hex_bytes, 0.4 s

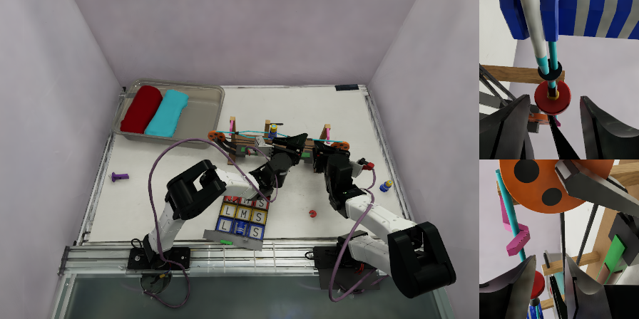R 258 798 514, 12 32 94, -3 95 -31, 28. L 197 778 527, 38 7 92, 0 -100 8, 48. Camera 944, -2 86 51, 100 2 0

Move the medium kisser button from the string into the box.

7FF80E8007FD7FC801A967FF7FE7FB8008008006C2
